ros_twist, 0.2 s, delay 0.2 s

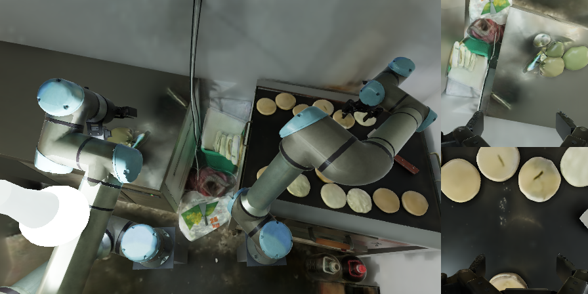R 504 -653 212, 0 1 -100, -22 -98 -1, 88. L 375 294 434, 47 1 -88, -2 100 0, 88. Camera -84 -20 1094, 46 -3 -89, -2 -100 2

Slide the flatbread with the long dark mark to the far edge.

finished: true
